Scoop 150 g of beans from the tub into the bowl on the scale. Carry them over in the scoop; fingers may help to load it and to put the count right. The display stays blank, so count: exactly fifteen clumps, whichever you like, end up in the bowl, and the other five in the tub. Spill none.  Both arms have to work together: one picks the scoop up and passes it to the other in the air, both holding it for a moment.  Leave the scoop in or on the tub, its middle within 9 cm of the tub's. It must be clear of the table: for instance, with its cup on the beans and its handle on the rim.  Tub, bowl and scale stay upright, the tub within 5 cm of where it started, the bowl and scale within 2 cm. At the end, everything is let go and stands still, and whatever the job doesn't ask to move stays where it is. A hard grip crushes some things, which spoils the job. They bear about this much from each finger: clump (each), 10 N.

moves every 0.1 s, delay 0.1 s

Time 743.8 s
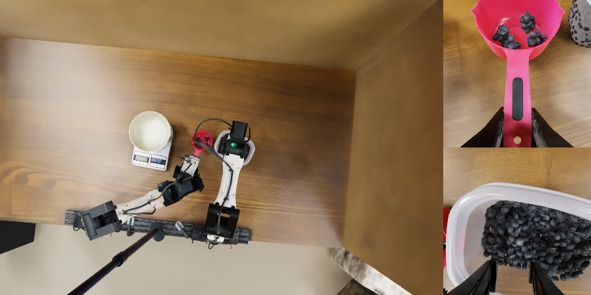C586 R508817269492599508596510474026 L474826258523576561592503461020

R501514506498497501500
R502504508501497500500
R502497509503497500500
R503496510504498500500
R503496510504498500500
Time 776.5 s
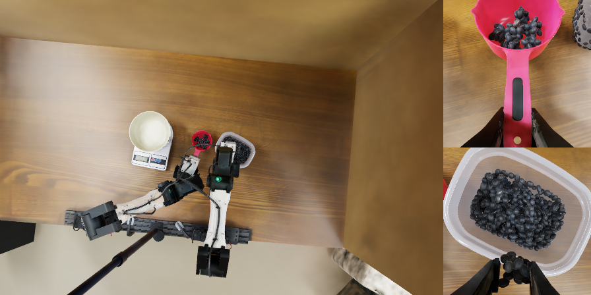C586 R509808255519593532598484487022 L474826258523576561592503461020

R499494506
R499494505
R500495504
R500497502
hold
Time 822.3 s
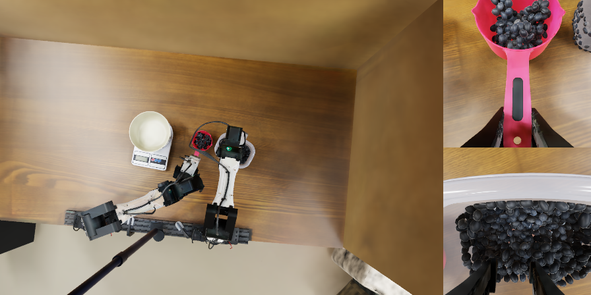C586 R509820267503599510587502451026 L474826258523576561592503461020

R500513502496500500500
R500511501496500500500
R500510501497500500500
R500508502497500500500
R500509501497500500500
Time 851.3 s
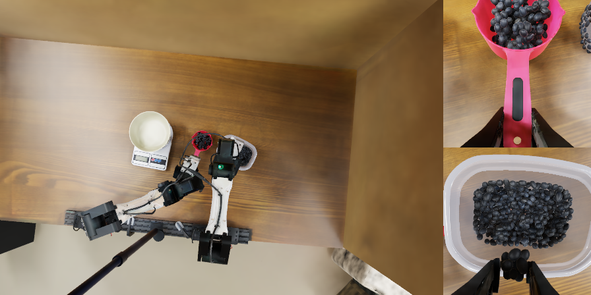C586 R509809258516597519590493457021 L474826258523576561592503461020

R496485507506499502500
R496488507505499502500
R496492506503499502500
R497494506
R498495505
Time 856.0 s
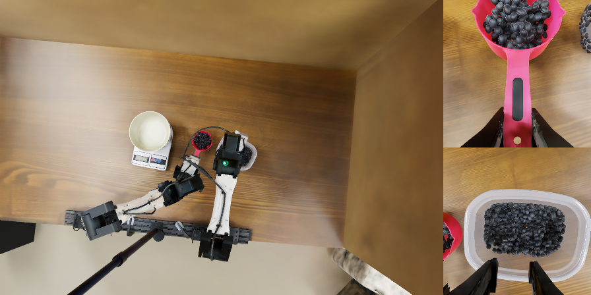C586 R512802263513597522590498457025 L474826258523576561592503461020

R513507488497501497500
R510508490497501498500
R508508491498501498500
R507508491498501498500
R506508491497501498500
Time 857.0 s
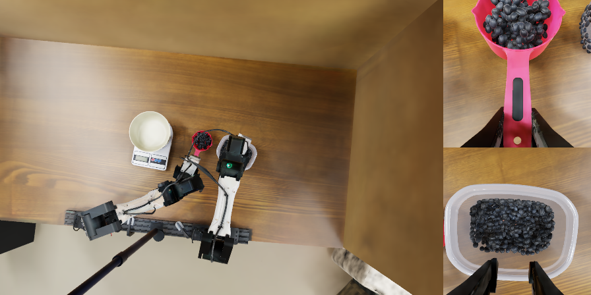C586 R515804261514597521590496457025 L474826258523576561592503461020

hold
hold
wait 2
R500515502497502503500
R500530504495503506500
R499538504493503508500
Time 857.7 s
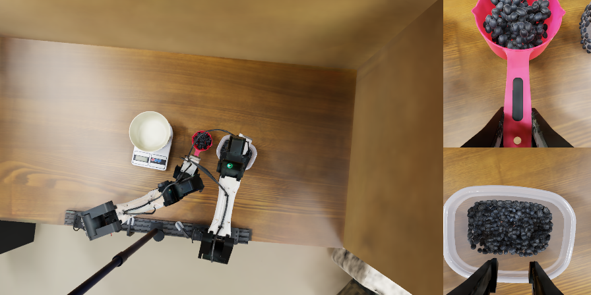C586 R516805262515597521590496456025 L474826258523576561592503461020

R496545502490503510500
R494542502491503510500
R494538503492503509500
R494527501495503508500
R495516500497503506500
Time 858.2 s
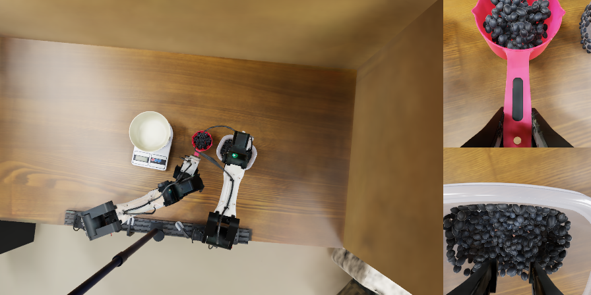C586 R516819262507599511589499454025 L474826258523576561592503461020

R495509500498502504500
R495508500498502504500
R495508500498502504500
R495508500498502503500
R496507500498501503500
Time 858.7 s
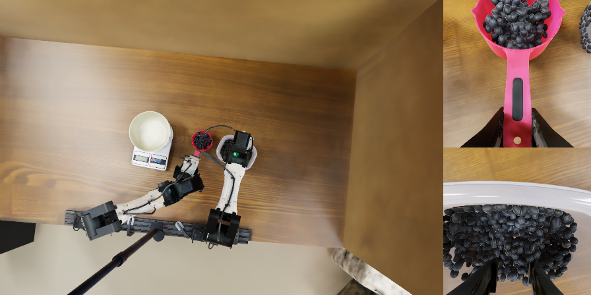C586 R516820262506599510588500453025 L474826258523576561592503461020

R498510501497501502500
R499513502496501502500
R500510502497500501500
R501506505498500500500
R501507505498500500500
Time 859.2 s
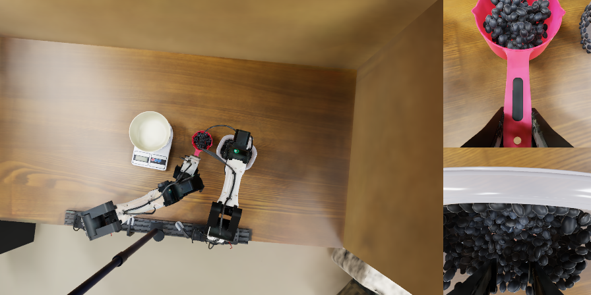C586 R515824262503600506588500452025 L474826258523576561592503461020

R501509504497500501500
R501508502
R499502506499499500500
R497499508500498499500
R495498509501497499500
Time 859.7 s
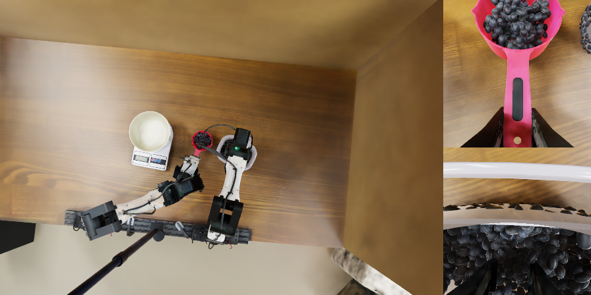C586 R515828262501600502588500452025 L474826258523576561592503461020

R496497508501497499500
R497497508
R498497508
R498497507
R498497507
R498497507501498499494
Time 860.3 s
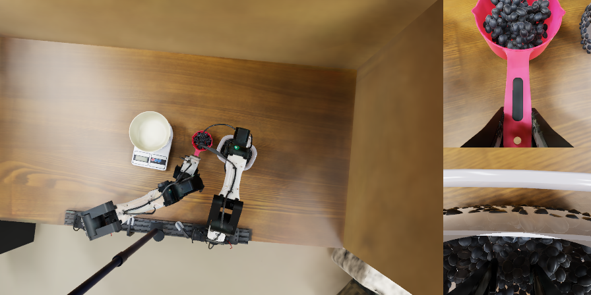C586 R514828262501600502588500453025 L474826258523576561592503461020

R499497506501498499494
R500497503
R501498501
hold
hold
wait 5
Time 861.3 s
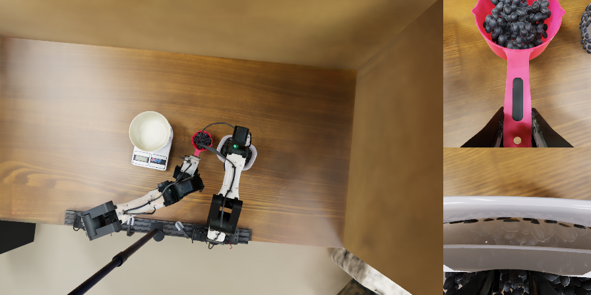C586 R514828264502600503589500454020 L474826258523576561592503461020

hold
R500499500500500500505
R500499500500500500505
R500499501501500500496
R500499501500500500493
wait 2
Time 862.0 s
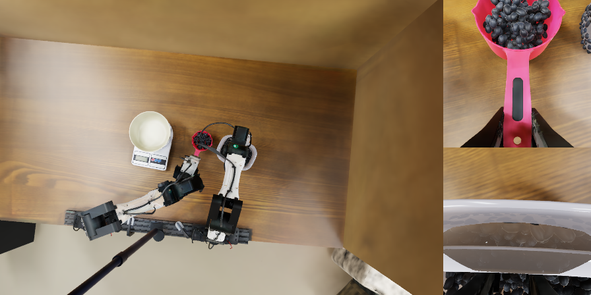C586 R514827264502600503589500454020 L474826258523576561592503461020

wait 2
R500496501502500499500
R500492502503500499500
R500482501506500499500
R500471502509501498500
R498454498514500497500
R496445492517500496500
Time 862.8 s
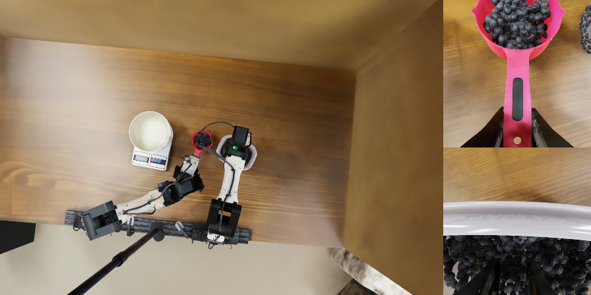C586 R514820266504599512589502455020 L474826258523576561592503461020

R481453481515496497500
R468465475511492498500
R474486479505493499500
R488499486
R498507490
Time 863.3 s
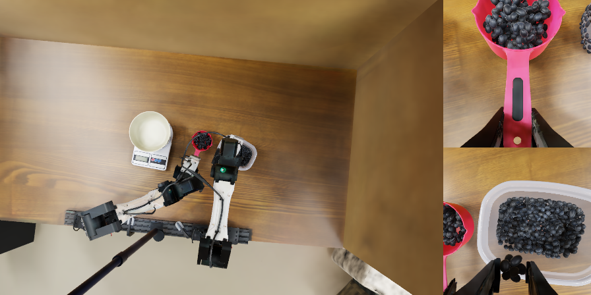C586 R506804262506595530593506463020 L474826258523576561592503461020

R500508491
R501507492
R501504495
hold
hold
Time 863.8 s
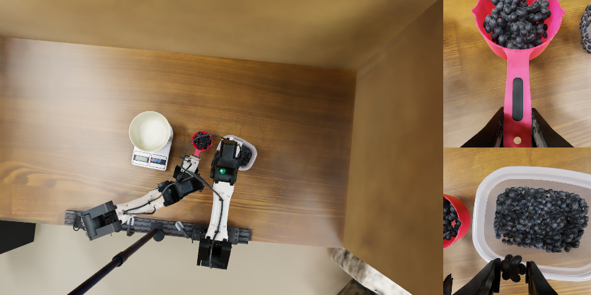C586 R506806259506596527593505463020 L474826258523576561592503461020

hold
hold
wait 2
R487500509499499503500
R475500518498499505500
R466500527498498508500
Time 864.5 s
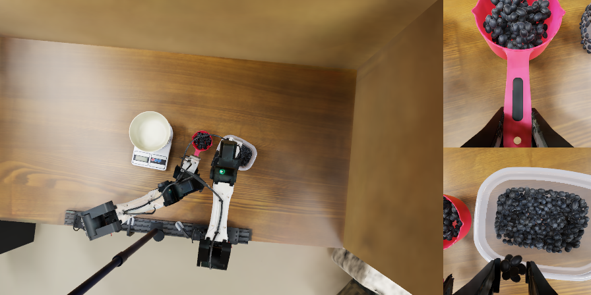C586 R504806261505596527593505464020 L474826258523576561592503461020

R473499524499499507500
R472498524498500508500
R468497526498499509500
R461498532498498510500
R469500524498499508500
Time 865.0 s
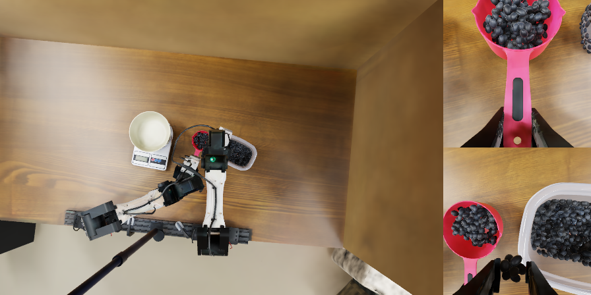C586 R492806270497597525594511466020 L474826258523576561592503461020

R470506523496500508500
R469512524494500509500
R469514524493499509500
R478525515490500507500
R488533509489501504500
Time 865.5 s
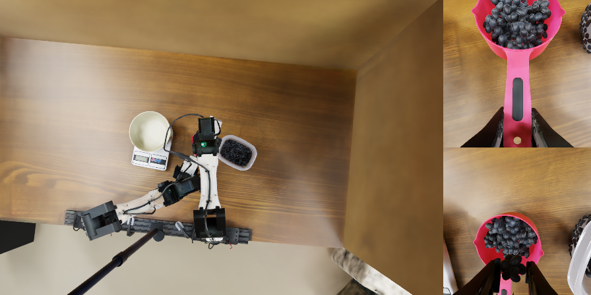C586 R483810278490598518593516467020 L474826258523576561592503461020

R493528506491501503500
R494518504494501503507
R494505505498500503507
R493482507505500503500
R492464507510499503500
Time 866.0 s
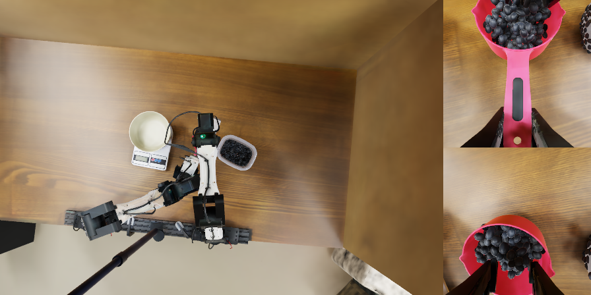C586 R482818278490599511593514465026 L474826258523576561592503461020

R504458500512501501500
R517459492512502499500
R520476487507502498500
R529492484503503496500
R534499482501503494500
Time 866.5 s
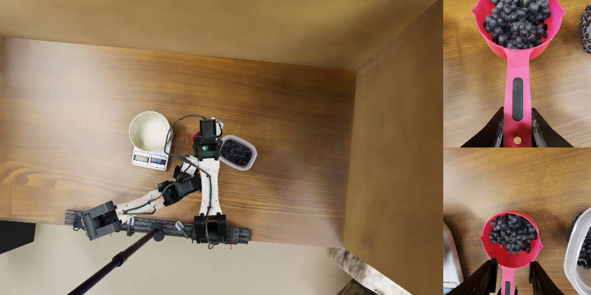C586 R487805275491597524592518464026 L474826258523576561592503461020

R535499482501503494500
R536495483502502493500
R536495483502502493500
R534497483502502493500
R524498489501500495500
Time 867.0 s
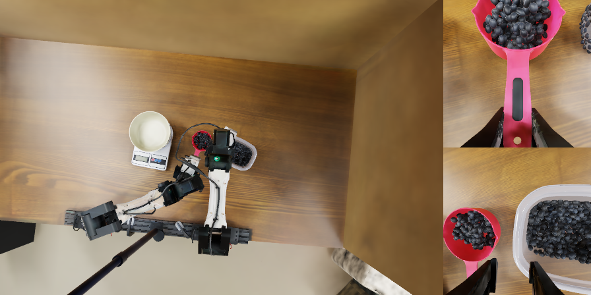C586 R501804267500596526590512458026 L474826258523576561592503461020

R519498490500500496500
R518499491500500496500
R518499490500500496500
R516498492501500497500
R513499494
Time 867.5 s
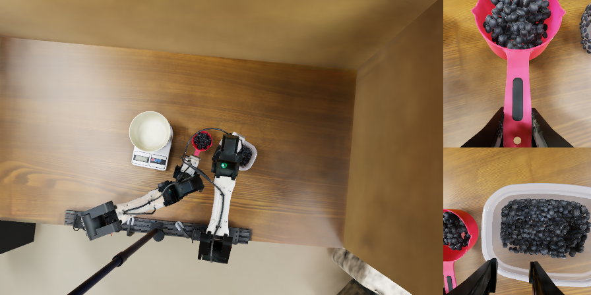C586 R507804264504596527589508456026 L474826258523576561592503461020

R512499495500500498500
R510500495500500498500
R510500495
R510499495500500498500
R509499496
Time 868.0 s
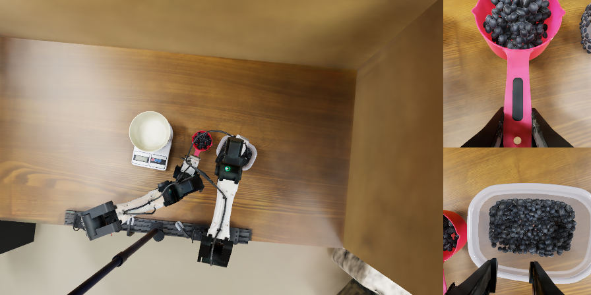C586 R511804262506596528589507455026 L474826258523576561592503461020

R506499498
R504500499
R503500499
R503500499
R503500499
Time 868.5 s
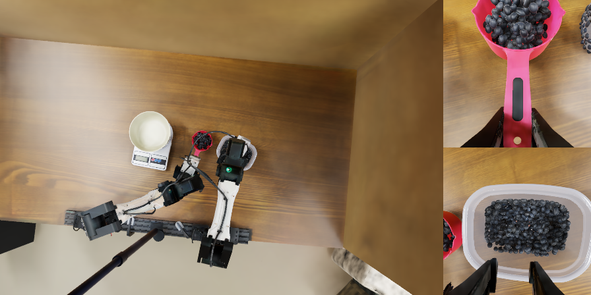C586 R512803261507596528589506455026 L474826258523576561592503461020

R502500499
hold
hold
hold
R500488503501496498506 L499486500
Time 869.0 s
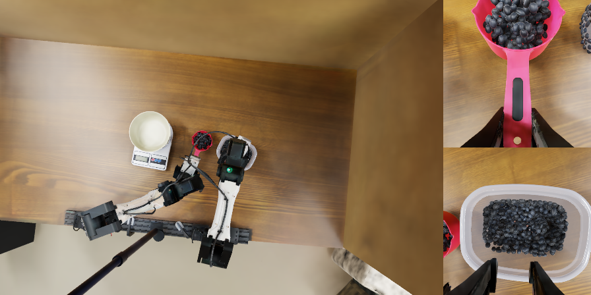C586 R512803261507596528589506456026 L474826258523576561592503461020

R499477506502492497506 L499472500
R499465510503489496500 L500456501
R500456517506487495500 L504444503501500496490
R499454517506486495500 L508431506502499493490
R497456516505485495500 L511421508504499491490
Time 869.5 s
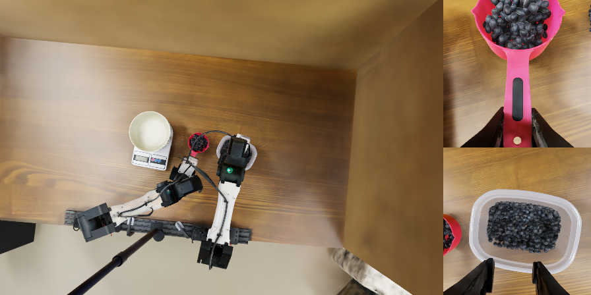C586 R513794262508595529594503466031 L469820255516581556591510460020

R497469513504489496500 L510419509504498490490
R497483510503493498500 L506423509504498491490
R497493505501496499500 L505440509504498491490
R497495505 L491449511504495493490
R497494505 L477454512503491495490
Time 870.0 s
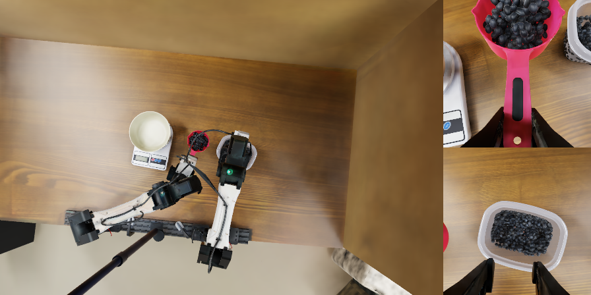C586 R513788264509594532596500474031 L470801255518581555591508459020

R497495505 L478459513504491495490
R497495505 L476461516505489493490
R497498504 L468466516506488494490
R498500502 L468472515505488496490
R499502501 L461478514505487498490
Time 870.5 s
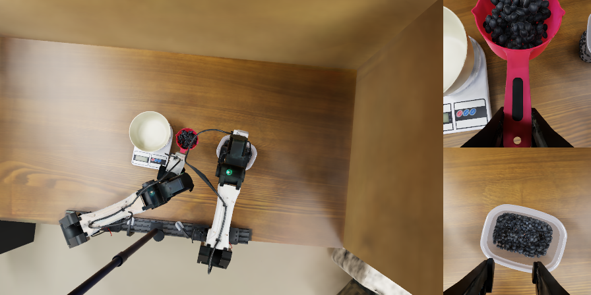C586 R513786265509594534597500475031 L459795257512582555594508468020

R500503501 L456484514504487500490
L460487512504488501490
L459485514505488500490
L457485514505487501490
L460485512505488501490
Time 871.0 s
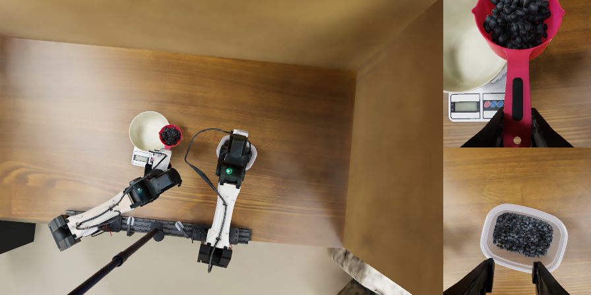C586 R513786265508594533597500475031 L445794259502584555597512478020

L459486513505489503490
L456489513505490505490
L460490512505491505490
L466494512504497511490
L470497510503502517490
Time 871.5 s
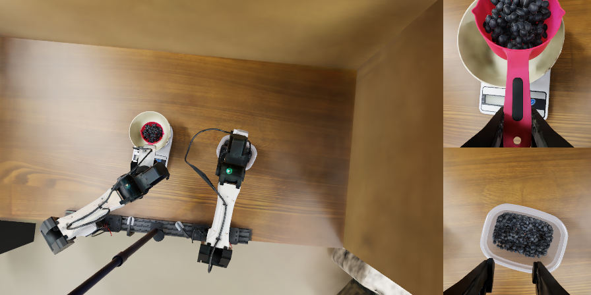C586 R513786265508594533597500475031 L431794262491584554598518487020

L473502510502506522490
L476505511502508525490
L480508511501510527490
L482507511501511527490
L485504512503511527490
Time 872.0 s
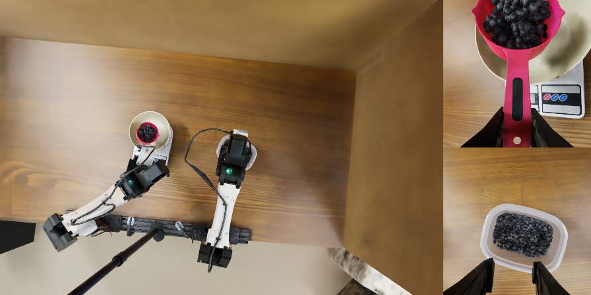C586 R513786265508594533597500475031 L424799262475582552587543474020

L487501513504511527490
L489500512504512527490
L491497513504512527490
L494492512504513526490
L496489513504513526490
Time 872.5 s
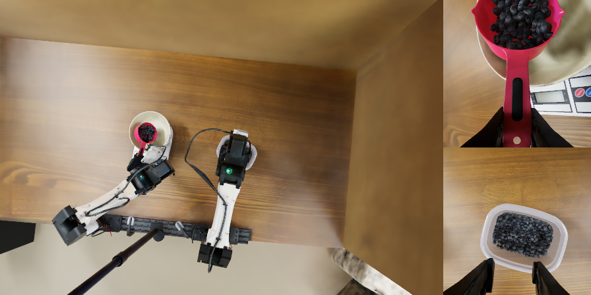C586 R513786265508594533597500475031 L419803264458573554563566460020

L501482515504514524490
L503477516503514524490
L505474516503514524490
L506474516503515523490
L507475515502515523490
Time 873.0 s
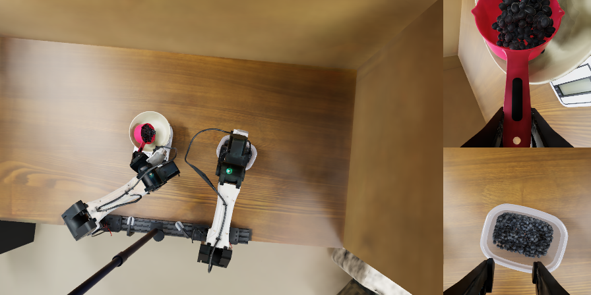C586 R513786265508594533597500475031 L418800266447561558533578447020

L507474515502515524490
L509475514501515524490
L510476514501515524490
L511477513501516523490
L512477513501516523490
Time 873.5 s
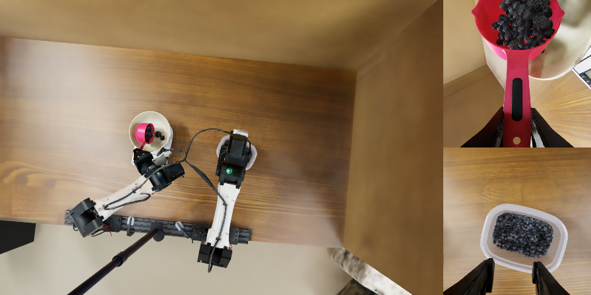C586 R513786265508594533597500475031 L419795268442550565499579439020

L512476512500516524490
L513477512500516525490
L514479511500516523490
L514480510500514521490
L512481509501512518490
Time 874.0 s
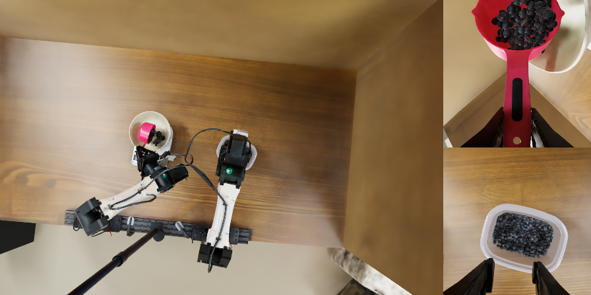C586 R513786265508594533597500475031 L422790270442539572467570436020

L513483509501511517490
L513485508501511517490
L513486508500511517490
L511489506500509513490
L509491505501506509490
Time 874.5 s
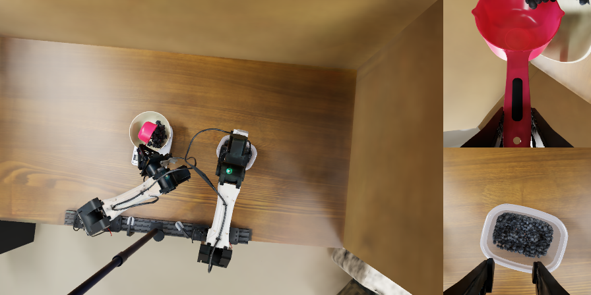C586 R513786265508594533597500475031 L424786272445531578447559439020

L507493504502504505490
L507495504503503502490
L506496504503502501490
L506496503502502501490
L505497502
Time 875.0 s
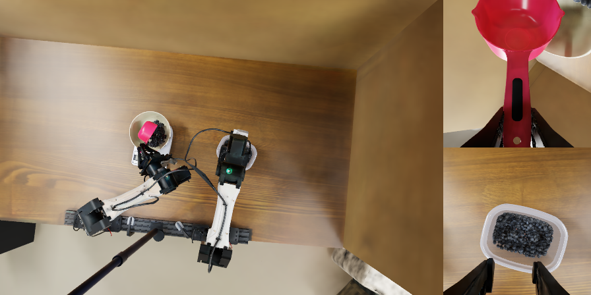C586 R513786265508594533597500475031 L425785272446528579443557441020

L504498502
L502499501
hold
hold
hold
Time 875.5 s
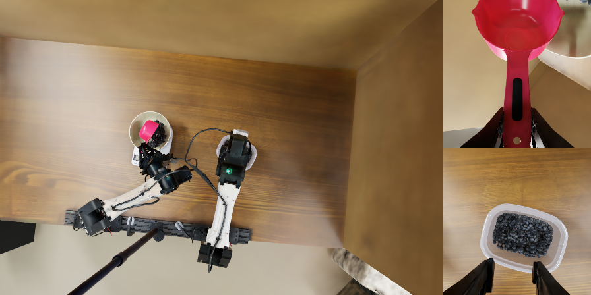C586 R513786265508594533597500475031 L426784273447527580442558442020

hold
L494492503497497493490
L488485506494495486490
L483478507490493481490
L474470508488491478490
L474469507488491476490
L477474504487492476490
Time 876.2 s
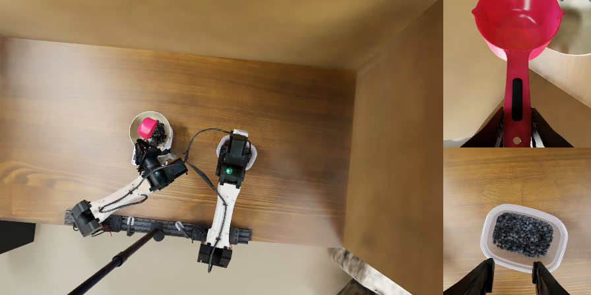C586 R513786265508594533597500475031 L422778276448544573460563433020

L482481502485494476490
L485486501485496475490
L490490499484498475490
L495493497484501475490
L503498496484503474490
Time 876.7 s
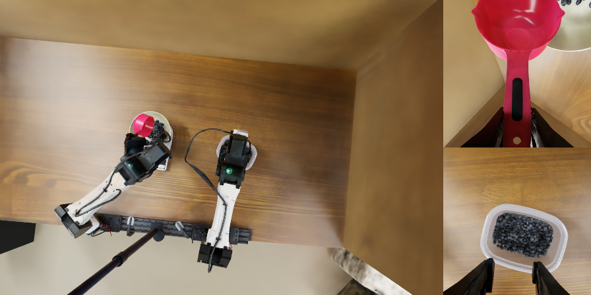C586 R513786265508594533597500475031 L418773279458568560482559421020

L509502496484505474490
L513504495484506473490
L515504495484507473490
L516503494485507472490
L518502493486507472490
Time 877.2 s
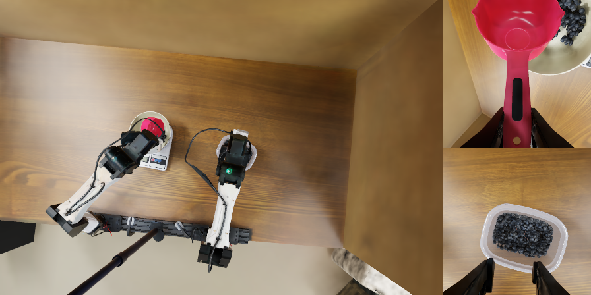C586 R513786265508594533597500475031 L422778280482586547494547412020

L520503492485507472490
L521505490485507472490
L522507490484508472490
L523510488484508472490
L523514486483508473490
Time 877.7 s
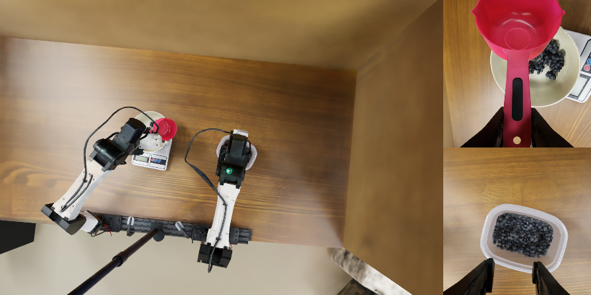C586 R513786265508594533597500475031 L430781282512593535502535406020

L525515485482508473490
L526515484482509473490
L528517485481509473490
L532521483480509474490
L536523483480510474490
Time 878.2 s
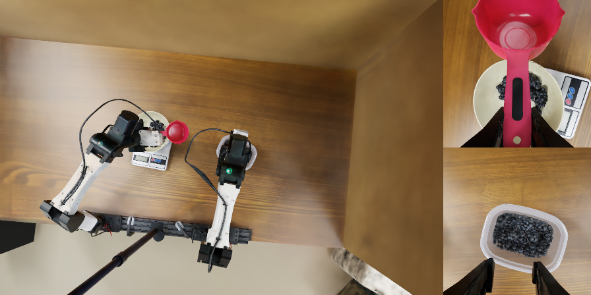C586 R513786265508594533597500475031 L440786281541589519503520402020

L540523482481511477490
L542520481482511480490
L537515482484509483490
L539511482487509487490
L544507482490510490490
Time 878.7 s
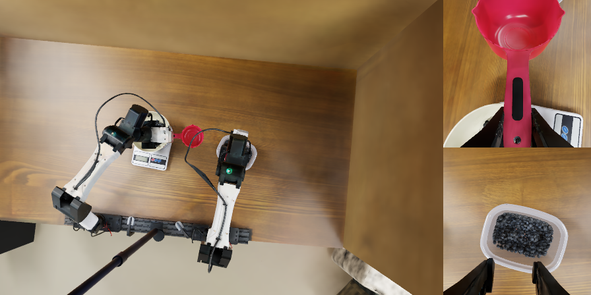C586 R513786265508594533597500475031 L454796279558582501495505400020

L542502485493509492490
L542499488495509493490
L540498491496508493490
L538499490495508494490
L525500489494506495490
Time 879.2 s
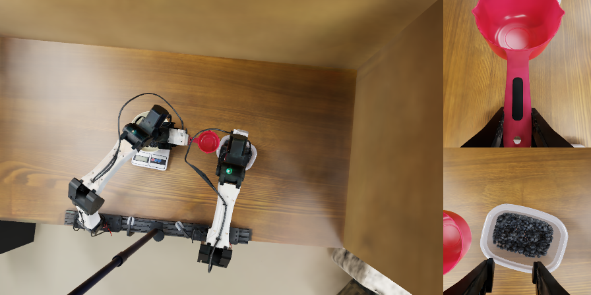C586 R513786265508594533597500475031 L470799277560580494484504401020

L521499490494505496490
L519497491495505496490
L521496491495505495490
L519498489495505496490
L515498490494505496490
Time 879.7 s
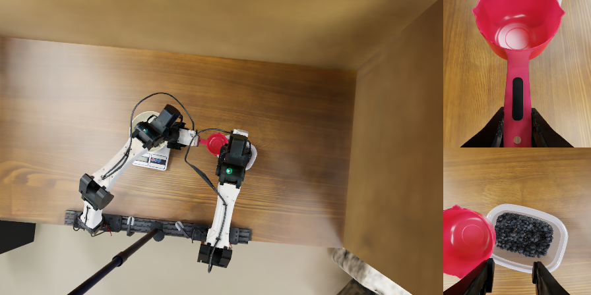C586 R513786265508594533597500475031 L477801276559580491480504402020

L513498491494504496490
L512497491495504495490
L513497490495504495490
L514496489495505496490
L511496490495504496490
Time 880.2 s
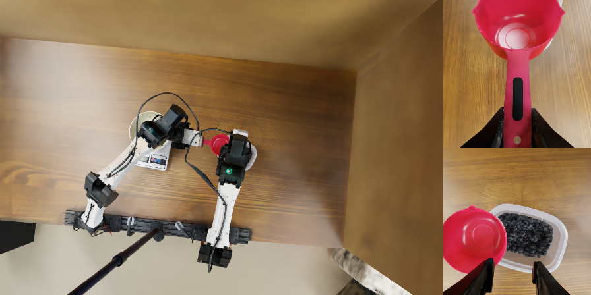C586 R513786265508594533597500475031 L481801276559580489478503403020

L508497490495504496490
L505496491495503496490
L504495492495503496490
L504495491495503496490
L504496491495503496490
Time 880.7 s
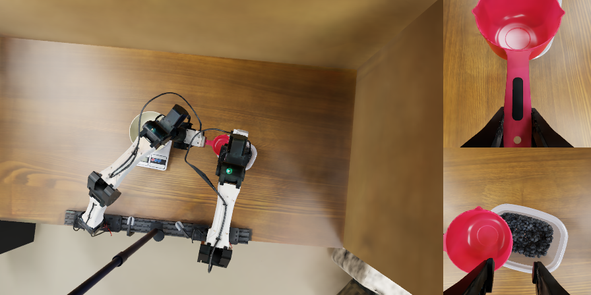C586 R513786265508594533597500475031 L482801275559580488477502403020

L504497493496502496490
L502498494497502497490
L501499496498501498490
L500500498
hold
